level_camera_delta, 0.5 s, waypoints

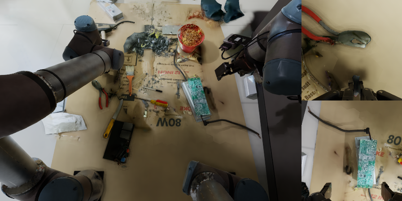R 304 502 318, -1 99 15, -99 1 -17, 87. L -258 723 500, 0 100 0, -73 0 69, 12. Camera 779, 0 92 39, 100 0 0

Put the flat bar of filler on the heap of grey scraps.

R500500500500500500501 L539494563505505500488
